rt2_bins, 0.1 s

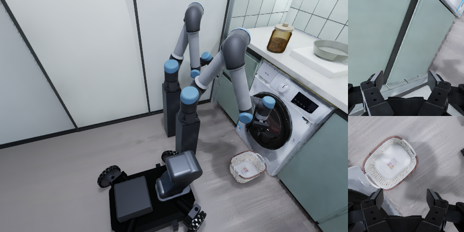R 422 -430 457, -2 0 -100, -81 58 2, 66. L 475 208 574, 66 14 -73, -65 -37 -66, 67. Camera -381 -1042 1438, 22 68 -70, 95 -31 0

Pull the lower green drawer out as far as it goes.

0 133 117 109 128 128 113 70 137 129 115 132 119 123 58
